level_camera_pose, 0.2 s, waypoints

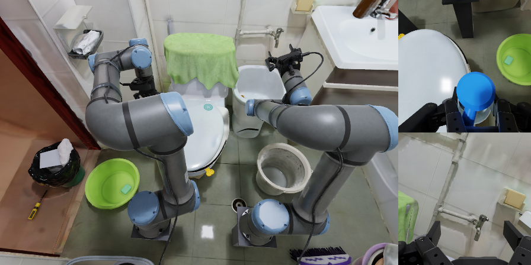R 379 555 847, -8 -6 100, 93 -38 5, 87. L -219 766 644, 8 90 -44, -99 11 5, 42. Camera 1376, 1 83 56, 100 -2 0
R595639462492494600593462505087 L445691411508590456401511505042

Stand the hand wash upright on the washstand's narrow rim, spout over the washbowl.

R585643450488493599589455507088 L462682417507592462402514514002
